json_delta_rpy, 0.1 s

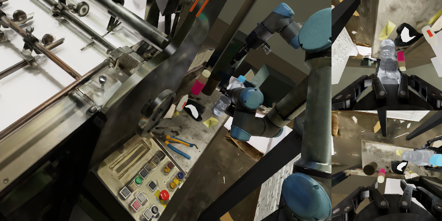R 525 -192 290, 21 3 -98, -12 99 0, 74. L 435 -69 192, 25 -81 -52, 95 30 0, 58. Camera 411 999 714, 19 -78 -60, -78 -49 39

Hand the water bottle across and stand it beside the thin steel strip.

{"right": {"position": {"x": 14.8, "y": -9.1, "z": -14.7}}, "left": {"position": {"x": -2.5, "y": 26.1, "z": -2.7}, "grip": 0.21}}
